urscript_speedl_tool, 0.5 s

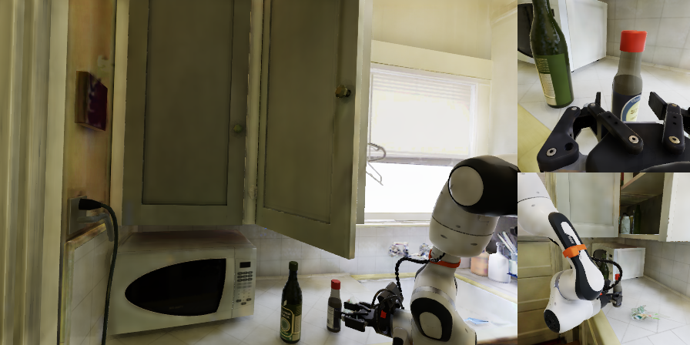R 298 447 840, -74 13 66, 67 0 75, 72. Camera 529, 0 0 100, 100 -5 0

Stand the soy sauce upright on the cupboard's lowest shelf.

speedl(in_tool([-0.001, -0.001, 0.033, 0.00, 0.00, 0.00]), a=5)
rq_move(46)
